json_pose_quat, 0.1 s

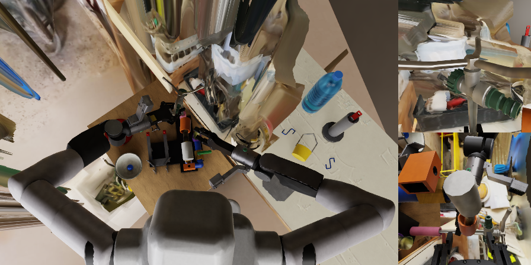R 368 4 166, 48 86 -18, 20 10 98, 53. L 487 74 111, 48 -84 -26, -87 -50 2, 12. Camera 46 10 1223, 30 -1 -95, 3 -100 1
{"right": {"position": [0.368, 0.004, 0.166], "rotation": [0.123, 0.242, 0.730, 0.627], "gripper": 0.053}, "left": {"position": [0.487, 0.074, 0.111], "rotation": [0.312, 0.691, -0.391, 0.522], "gripper": 0.012}}

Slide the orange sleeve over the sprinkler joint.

{"right": {"position": [0.368, 0.004, 0.165], "rotation": [0.124, 0.242, 0.730, 0.627], "gripper": 0.054}, "left": {"position": [0.486, 0.073, 0.103], "rotation": [0.292, 0.708, -0.363, 0.530], "gripper": 0.000}}
